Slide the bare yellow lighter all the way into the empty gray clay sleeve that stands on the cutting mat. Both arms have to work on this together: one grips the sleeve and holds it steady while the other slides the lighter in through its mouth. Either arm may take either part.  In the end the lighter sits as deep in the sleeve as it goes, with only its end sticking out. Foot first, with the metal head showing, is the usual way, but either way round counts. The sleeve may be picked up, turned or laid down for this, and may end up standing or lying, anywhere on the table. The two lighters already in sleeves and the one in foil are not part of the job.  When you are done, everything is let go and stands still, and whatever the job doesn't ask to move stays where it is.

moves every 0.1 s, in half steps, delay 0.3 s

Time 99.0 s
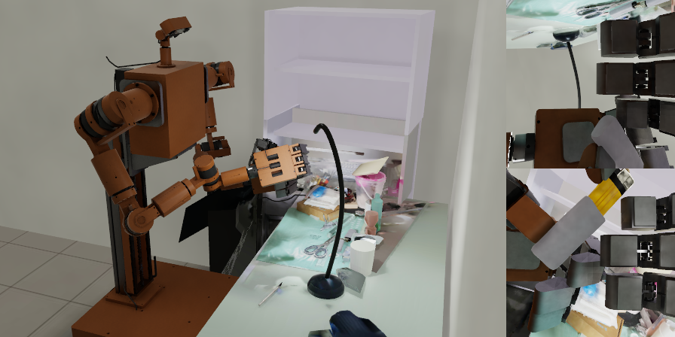C521 R531656701494532595419443514017e412685617 L523674699485483403580556478017e446687802

R500498500500500500505
R500500500
hold
hold
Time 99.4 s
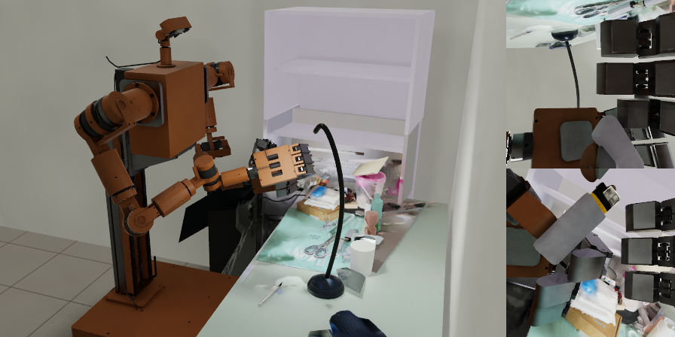C521 R531657700495534594419443516042e412685617 L523673699485483403580555478017e446687802

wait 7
R499486478
R500474453
R485478429
R470484413
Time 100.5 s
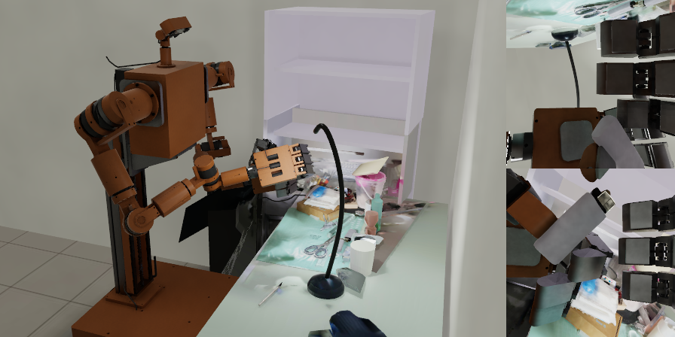C521 R531656700494533594420443516041e411685615 L523673699485483403580555478017e446687802

R454498414 L507516486509502495500
R445512419 L513532473517502492500
R444522432 L515534463529504489500
R446524441 L513534458537506487500
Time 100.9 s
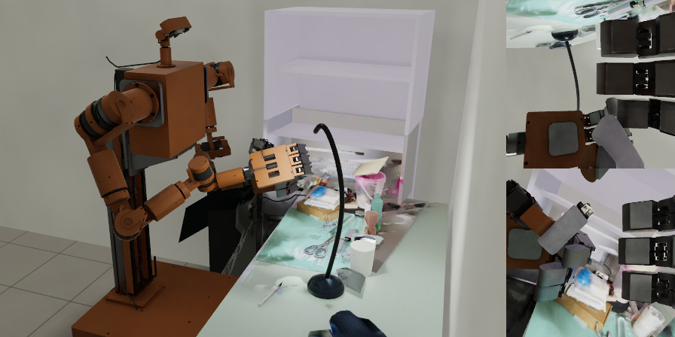C521 R527652684495533594419443516041e406683603 L523674699485484403581555478017e446687802

R456520457 L510530460538506485500
R467516471 L508530464540504486500
R483510485 L508530468539504487500e504500502
R497504496 L506530472539506487500
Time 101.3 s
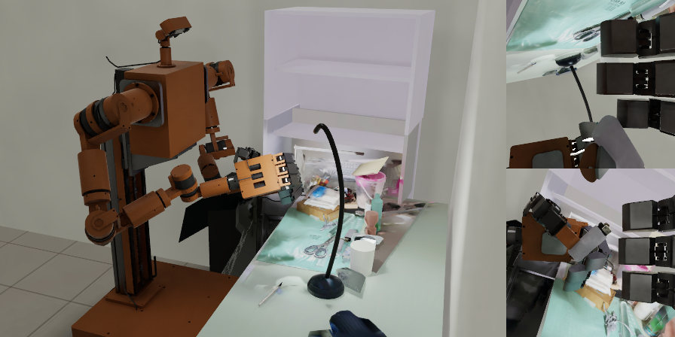C521 R515656671495533594420443515041e391681593 L526681691481508402585552488017e451687800

L506530478539506487500
L506532483537506487500
L507534486537504487500
Re491506514 L507534490539504487500
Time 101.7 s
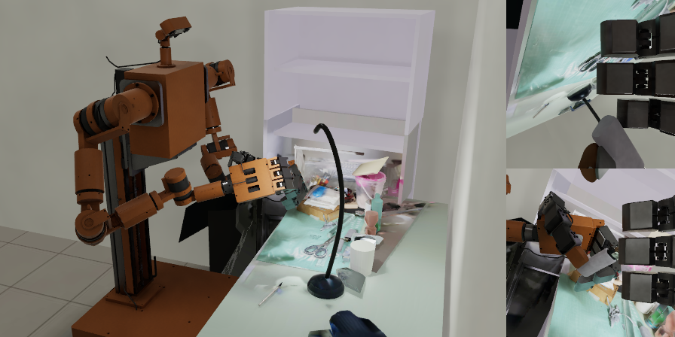C521 R512657668495533594420443516041e386680592 L527688684480540411589545500017e453687801

Re491506515 L507534494539506487500
L508536497539506487500
L508536502539504487500
L508536506538504489500
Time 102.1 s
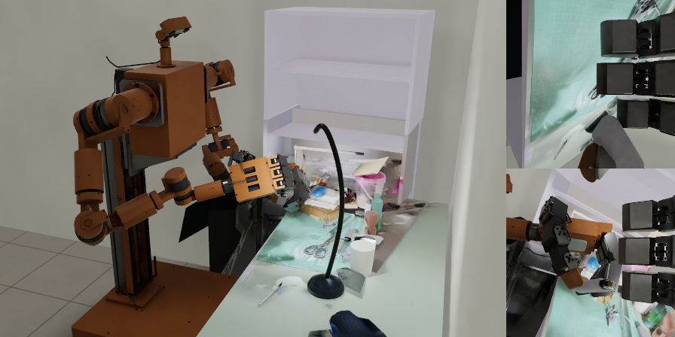C521 R512656668495534594419443516041e386681593 L529696681482567428594534508017e454688803

L510538511538506489500
L510538516539506487500
L512540521539506487500
Re491504514 L513540524536506488500
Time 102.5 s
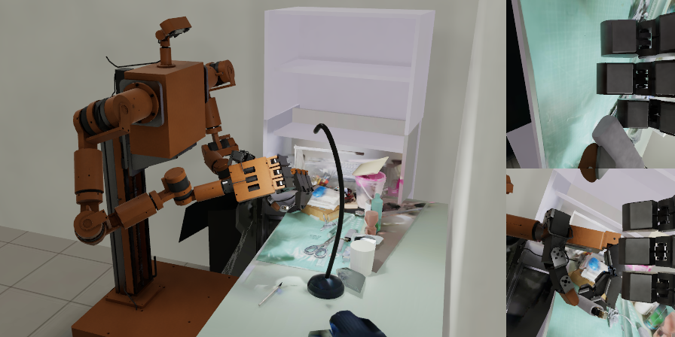C521 R512657668495534594419443516041e385681593 L531703681488587452597521513017e454688804

Re491506515 L513538524534504489500
L510538525531504490500
L505538513518502495500
L503538504
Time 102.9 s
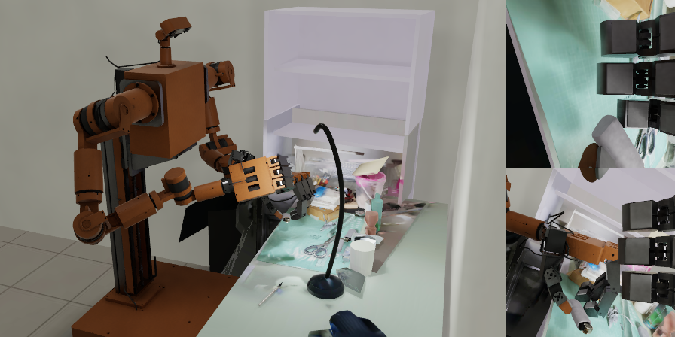C521 R512657668495534594419443516041e385681594 L534712686496598480599507514017e451688805

L504520502e522504510
L502504501
hold
hold
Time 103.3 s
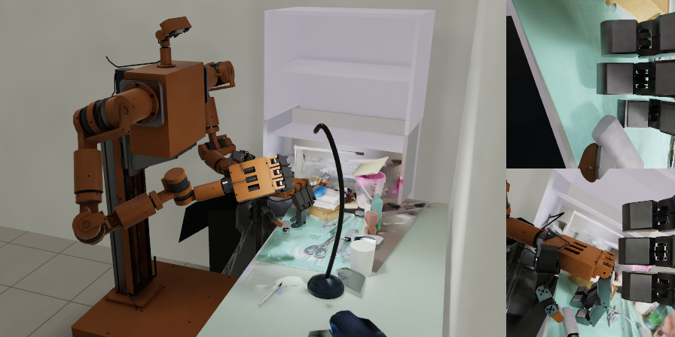C521 R512657668495534594419443516041e384682595 L534721689498600491599503513017e451688805

hold
L500500500500500500531
L502498501500500500531
L500498500500500500508
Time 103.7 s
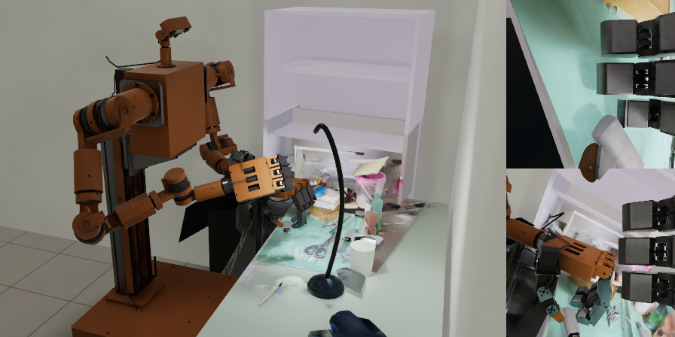C521 R512657668495534594419443516041e384682595 L535721689499600491599502513017e452688805

hold
hold
hold
hold
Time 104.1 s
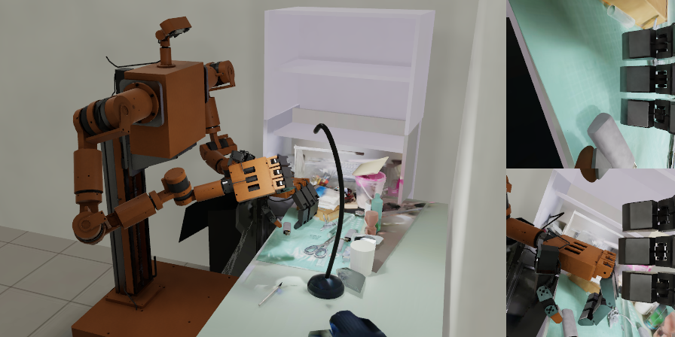C521 R512657668495534594419443516041e384682595 L535720689499600491599502513046e452688805

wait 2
L500480500
L497460501
L490444502
L487434505
L482436505
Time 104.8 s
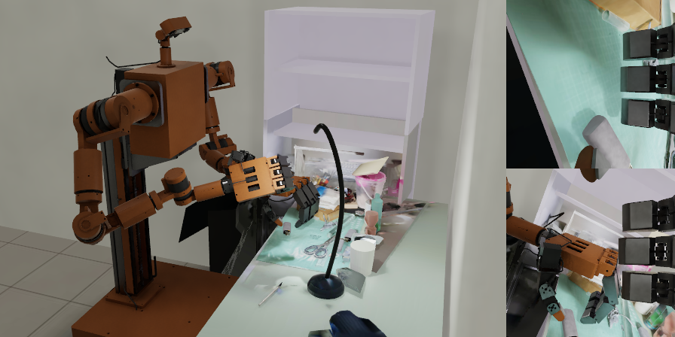C521 R512657668495534594419443516041e384682595 L536717689500600492599501513047e450687804

L480444506
L482460505
L487472505
L493486501
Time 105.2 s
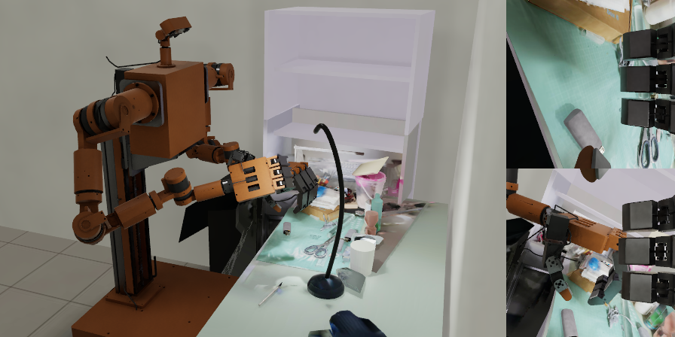C521 R512657668495534594419443516041e384682595 L533703690500600491599501513047e437683798

L496498498
hold
hold
hold
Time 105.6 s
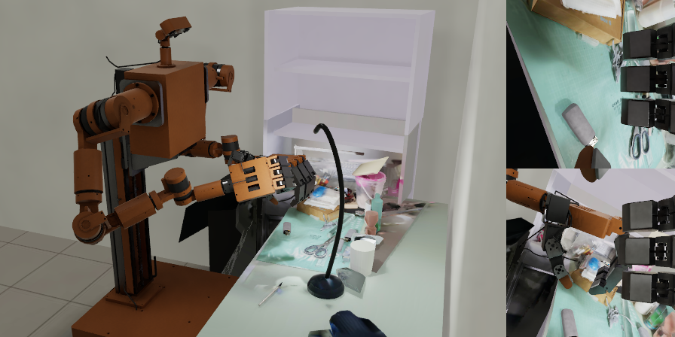C521 R512657668495534594419443516041e384682595 L531698691499600491599502513047e429679794

hold
hold
hold
hold
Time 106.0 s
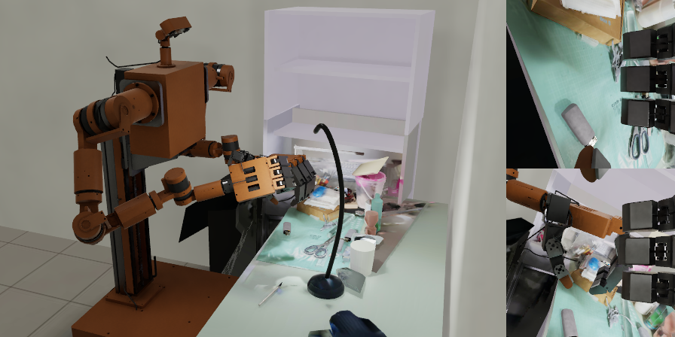C521 R512657668495534594419443516041e384682595 L531698691500600491599502513047e429679794

hold
hold
hold
hold
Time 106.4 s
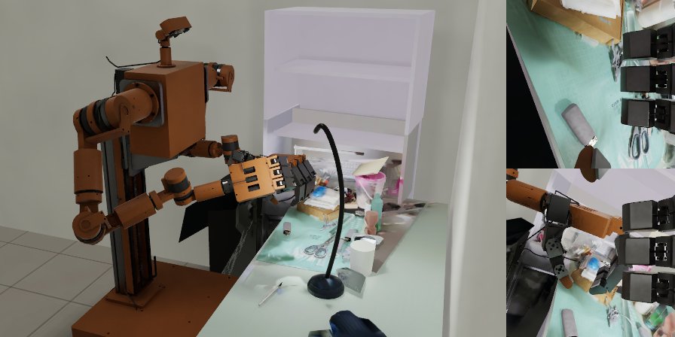C521 R512657668495534594419443516041e384682595 L531698691500600491599502513047e429679794

hold
hold
hold
hold
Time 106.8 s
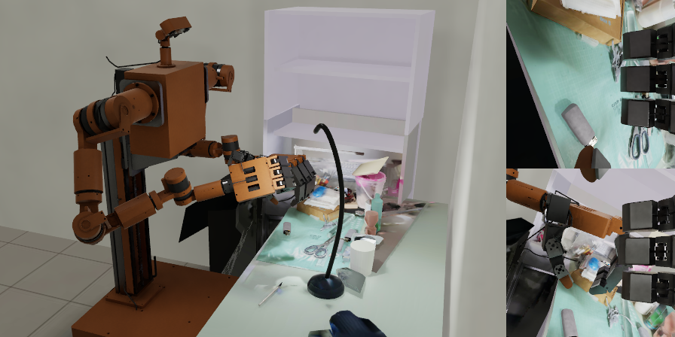C521 R512657668495534594419443516041e384682595 L531698691500600491599502513047e429679794

done
